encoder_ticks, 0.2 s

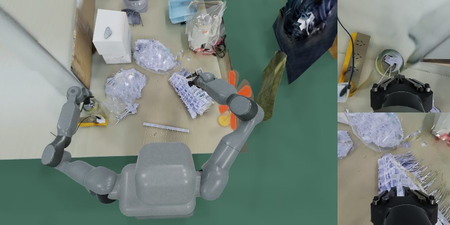R joints 56 58 -122 77 128 -25 -2, 688 -224 162, 45 20 -87, 40 -91 0, 19. L joints 8 -31 19 -73 -153 -20 -74, 588 511 122, 30 17 -94, 92 22 33, 1. Camera 9 -39 1346, 36 -2 -93, -3 -100 1
2680,2711,655,2922,3501,1763,2021,19,2142,1699,2265,1218,303,1818,1204,1

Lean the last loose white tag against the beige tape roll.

2680,2711,655,2922,3501,1763,2021,19,2163,1687,2226,1236,322,1823,1189,0
